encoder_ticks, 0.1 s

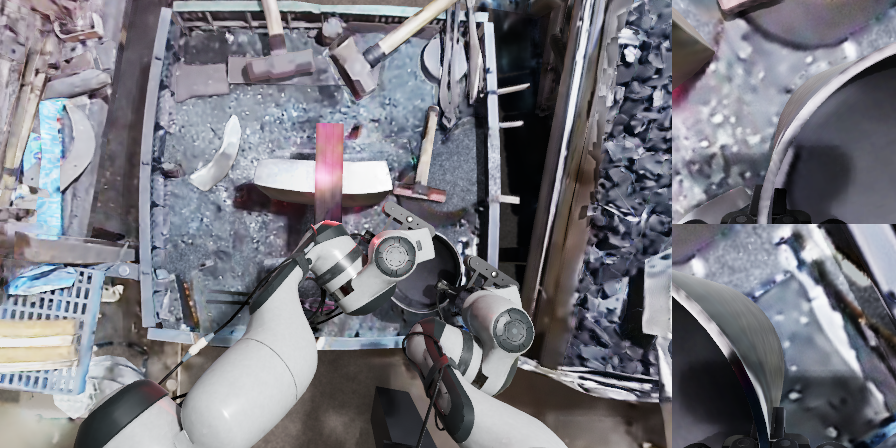R joints 9 16 -7 -148 15 168 11, 463 -307 164, 9 1 -100, -39 -92 -5, 6. L joints -32 41 -6 -99 6 146 -19, 544 -130 168, 8 -8 -99, -38 -92 4, 8. Camera 506 -10 1160, 8 1 -100, 17 -99 0
2150,2230,1965,368,2215,3957,2168,6,1682,2520,1976,917,2114,3710,1828,8

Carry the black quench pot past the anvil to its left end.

2148,2227,1973,367,2220,3966,2162,0,1681,2515,1972,907,2111,3715,1828,0
